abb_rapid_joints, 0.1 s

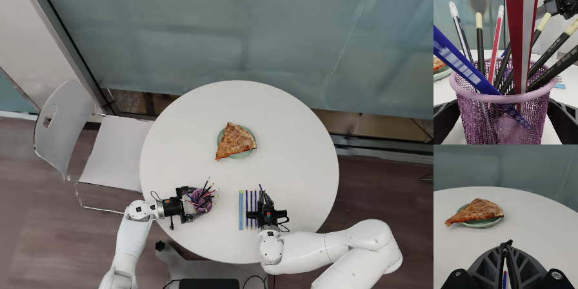R joints -1 -37 -54 -130 73 -32 -77, 416 -180 156, 93 1 -37, 3 -100 4, 6. L joints 78 -68 -74 -62 -17 -17 -70, 416 64 52, 23 -96 -16, -97 -24 0, 86. Camera 43 -29 1296, 46 2 -89, 1 -100 -2
T_ROB_R: MoveAbsJ [-1.1,-36.6,-54.1,-130.1,72.6,-31.8,-76.7], vmax, fine, tool0;
T_ROB_R: g_MoveTo 5.9;
T_ROB_L: MoveAbsJ [78.5,-67.8,-74.4,-62.5,-17.5,-17.3,-70.5], vmax, fine, tool0;
T_ROB_L: g_MoveTo 86.1;

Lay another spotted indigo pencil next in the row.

T_ROB_R: MoveAbsJ [-7.8,-35.7,-55.2,-126.9,65.8,-38.6,-79.7], vmax, fine, tool0;
T_ROB_R: g_MoveTo 0.0;
T_ROB_L: g_MoveTo 45.5;
